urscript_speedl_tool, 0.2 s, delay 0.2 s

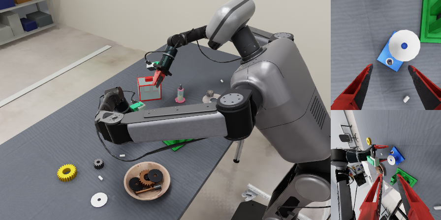R -41 694 1067, -41 67 -62, 45 74 50, 32. L -145 836 923, 27 93 24, 67 0 -74, 75. Camera 906, 0 63 78, 100 0 0

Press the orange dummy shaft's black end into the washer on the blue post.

speedl(in_tool([0.000, 0.000, 0.000, 0.00, 0.00, 0.00]), a=5) # right
rq_move(162) # right
speedl(in_tool([-0.024, -0.007, 0.108, 0.01, 0.00, 0.00]), a=5) # left
rq_move(40) # left
